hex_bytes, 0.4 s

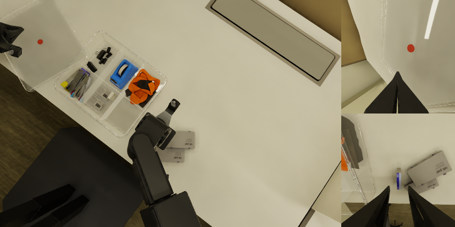R -42 770 34, 0 100 1, 81 1 -58, 40. L -515 779 386, 42 71 56, -43 70 -57, 0. Camera 832, 0 99 12, 100 0 0

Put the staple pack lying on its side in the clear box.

7FE7F38367FD8077FB99B800800800800800800FFF
